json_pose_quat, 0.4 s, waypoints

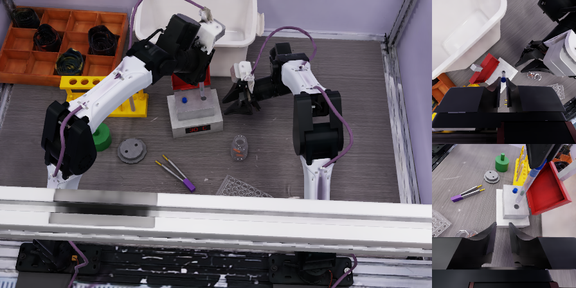R 408 -87 107, -13 93 -33, 97 18 13, 30. L 431 -19 209, 55 -45 -70, -63 -77 0, 11. Camera -391 -88 1284, 50 2 -87, 5 -100 0
{"right": {"position": [0.408, -0.087, 0.107], "rotation": [0.409, -0.492, -0.651, -0.409], "gripper": 0.030}, "left": {"position": [0.431, -0.019, 0.209], "rotation": [0.130, 0.869, -0.311, 0.362], "gripper": 0.011}}

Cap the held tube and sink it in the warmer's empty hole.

{"left": {"position": [0.436, -0.023, 0.196], "rotation": [0.132, 0.869, -0.310, 0.362], "gripper": 0.000}}
